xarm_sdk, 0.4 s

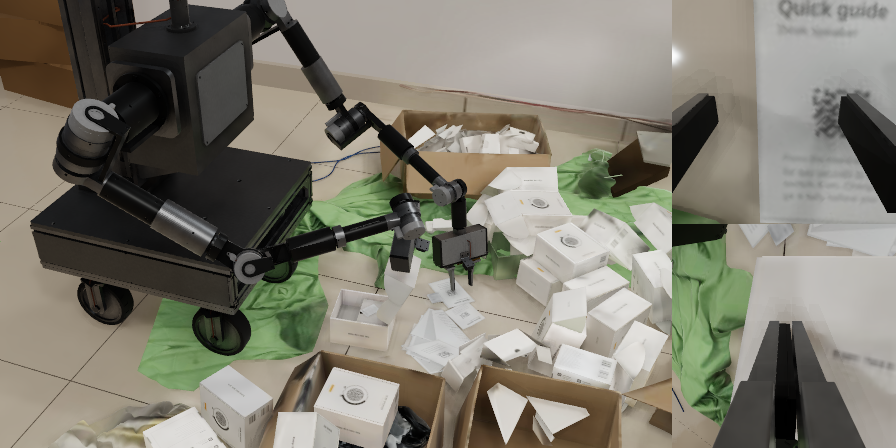R 529 74 255, -4 51 -86, 8 -86 -51, 0. L 640 297 26, 16 -16 -97, -73 -69 -1, 51. Camera 874 -1413 1387, -28 78 -56, 94 34 0
right.set_servo_cartesian([528.7, 73.7, 255.4, -149.3, -0.1, 5.1])
right.set_gripper_position(0)
left.set_servo_cartesian([639.6, 296.7, 26.2, -179.5, -13.2, -46.7])
left.set_gripper_position(527)

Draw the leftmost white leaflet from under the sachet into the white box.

right.set_servo_cartesian([528.7, 73.8, 255.6, -149.2, -0.1, 5.1])
left.set_servo_cartesian([639.8, 297.0, 23.3, -179.2, -13.2, -46.9])
left.set_gripper_position(521)
